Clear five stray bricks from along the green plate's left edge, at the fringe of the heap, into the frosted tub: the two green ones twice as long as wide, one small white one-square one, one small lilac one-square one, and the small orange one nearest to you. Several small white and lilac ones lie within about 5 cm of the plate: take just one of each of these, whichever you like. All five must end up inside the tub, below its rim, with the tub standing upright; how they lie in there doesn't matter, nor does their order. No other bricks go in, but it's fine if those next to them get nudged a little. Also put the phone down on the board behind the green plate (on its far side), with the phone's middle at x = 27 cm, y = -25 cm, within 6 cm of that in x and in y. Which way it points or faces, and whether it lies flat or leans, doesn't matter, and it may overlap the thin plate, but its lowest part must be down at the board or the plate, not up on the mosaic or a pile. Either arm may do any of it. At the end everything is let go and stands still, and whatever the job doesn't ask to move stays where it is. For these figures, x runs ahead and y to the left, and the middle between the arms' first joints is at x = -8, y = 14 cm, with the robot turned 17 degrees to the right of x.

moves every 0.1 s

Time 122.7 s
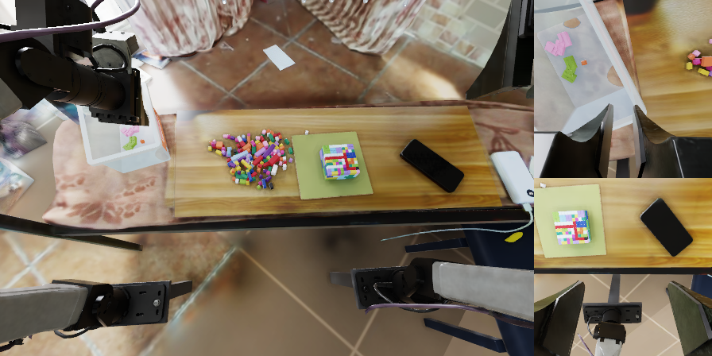C568 R587562311498588548600500504087 L436604324504585553600502490021

L543488496503522498500
L540488497503520498500
L543490499503521498500
L545492501503522498500
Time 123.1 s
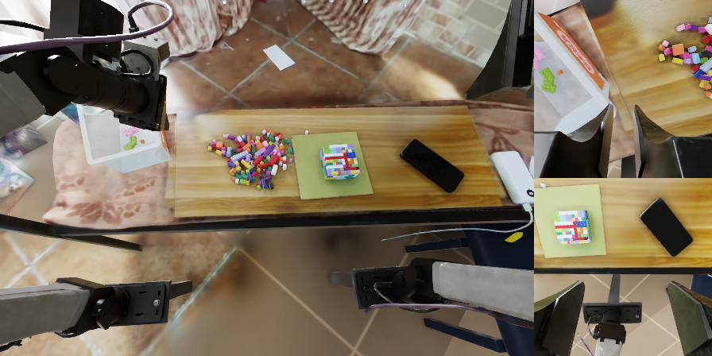C568 R587562311498588548600500504087 L447604322513585551596502473021

L542492503503521497500
L544493503503522497500
L546492504504522496500
L544491505505521496500
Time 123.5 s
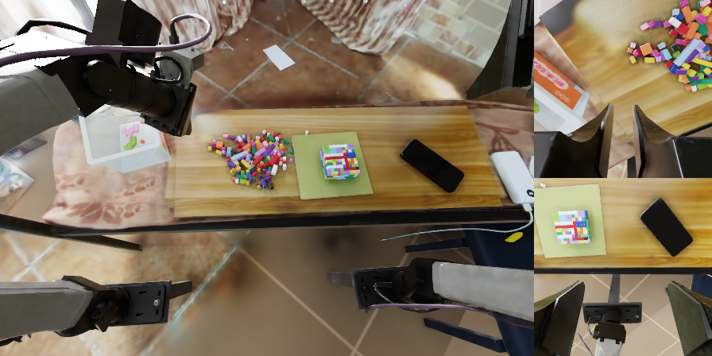C568 R587562311498588548600500504087 L460606321522586546590501455021

L547492506505522496500
L548492506505522496500
L546492507505521496500
L548493506505522495500
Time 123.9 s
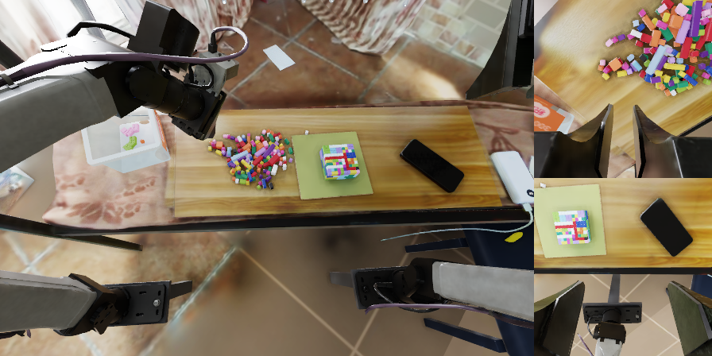C568 R587562311498588548600500504087 L472608321530586541580501440021

L549494505505523495500
L546494505505522495500
L549495504504522495500
L550496504504523495500
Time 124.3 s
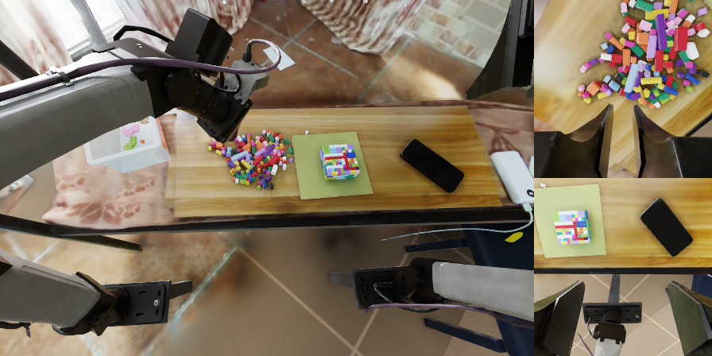C568 R587562311498588548600500504087 L483611322536586536569501428021

L547495504504522495500
L548497502503523495500
L549497501503523495500
L546497501503522495500
